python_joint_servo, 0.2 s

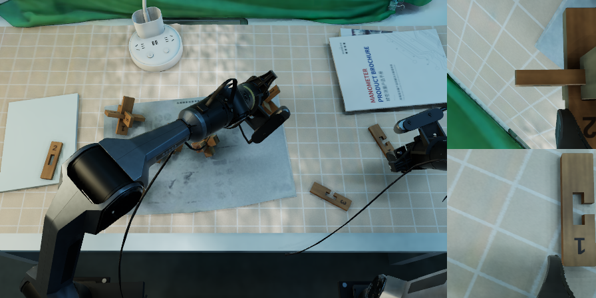R joints -30 97 -45 41 34 -88, 316 -386 45, 40 18 -90, 42 -91 0, 45. L joints -48 124 -96 29 32 79, 435 -61 84, 58 -27 -77, -42 71 -56, 24. Camera -21 -4 855, 38 1 -92, 2 -100 0
right.servo_j([-0.516, 1.691, -0.788, 0.718, 0.596, -1.530])
right.gripper.move(0.045)
left.servo_j([-0.830, 2.161, -1.676, 0.501, 0.551, 1.375])
left.gripper.move(0.024)

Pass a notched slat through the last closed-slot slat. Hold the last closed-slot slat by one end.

right.gripper.move(0.044)
left.servo_j([-0.829, 2.168, -1.658, 0.523, 0.523, 1.349])
left.gripper.move(0.000)
